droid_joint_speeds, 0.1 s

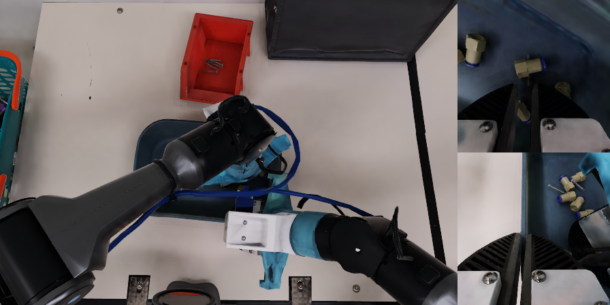R joints 38 73 -31 48 28 -87, 172 -33 70, 17 59 -79, 99 -8 15, 3. L joints -52 121 -94 -1 68 -75, 259 -43 23, 0 -2 -100, 40 -92 2, 13. Camera 110 -25 691, 28 0 -96, 1 -100 0

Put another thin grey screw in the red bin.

[0.00, 0.00, 0.00, 0.00, 0.00, 0.00, 1.00, 0.05, 0.01, 0.01, 0.00, -0.03, 0.05, 0.85]
